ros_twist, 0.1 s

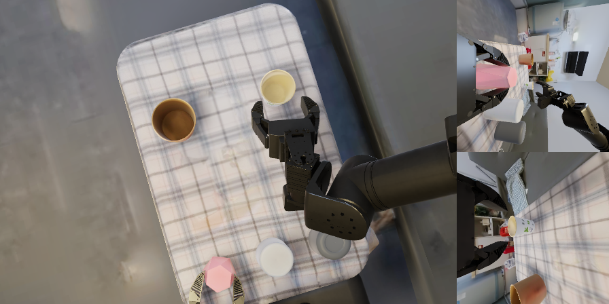R 512 -114 120, 68 -14 -72, 21 98 0, 76. L 222 105 72, 92 -40 -5, -40 -92 0, 57. Camera 363 41 1169, 8 -2 -100, -30 -95 0

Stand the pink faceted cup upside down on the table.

right_twist: {linear: {x: 0.000, y: 0.000, z: 0.000}, angular: {x: 0.00, y: 0.00, z: 0.00}}
right_gripper: {position: 0.076}
left_twist: {linear: {x: 0.000, y: 0.000, z: 0.000}, angular: {x: 0.00, y: 0.00, z: 0.00}}
left_gripper: {position: 0.054}
